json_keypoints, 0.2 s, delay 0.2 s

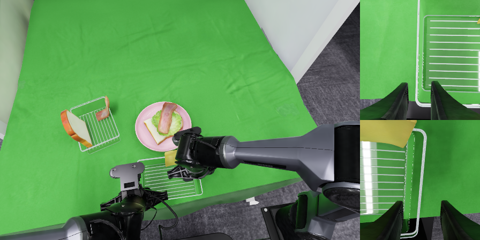R 170 -84 82, 6 -16 -99, 7 -98 16, 35. L 136 102 81, 40 4 -92, 2 -100 -4, 21. Camera 11 1 692, 49 -8 -87, -17 -99 0
{"right": {"points": [162.2, -64.7, 200.2, 167.8, -56.5, 77.5, 171.7, -111.0, 86.5]}, "left": {"points": [88.4, 96.7, 191.2, 136.7, 81.3, 80.4, 136.0, 122.5, 82.1]}}

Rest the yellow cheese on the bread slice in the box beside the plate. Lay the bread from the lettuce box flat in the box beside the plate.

{"right": {"points": [162.6, -62.0, 204.1, 168.9, -52.1, 81.5, 173.2, -106.8, 89.9]}, "left": {"points": [87.3, 94.0, 196.1, 135.9, 75.8, 85.9, 135.5, 117.9, 86.8]}}
